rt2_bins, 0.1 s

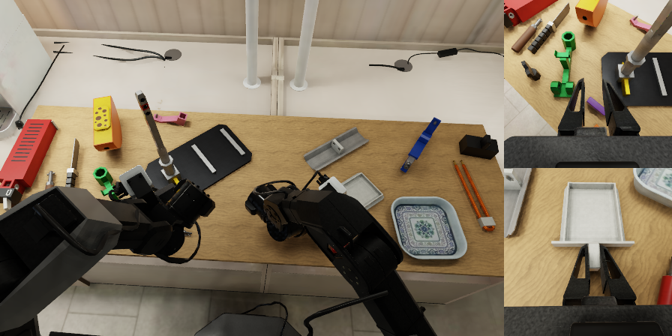R 396 -176 53, 51 -69 -50, -80 -61 2, 12. L 347 240 158, 65 57 -50, 66 -75 0, 20. Camera 40 -6 774, 53 4 -85, 7 -100 0

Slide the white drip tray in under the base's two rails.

0 126 131 144 132 128 133 255 128 128 128 128 128 128 197
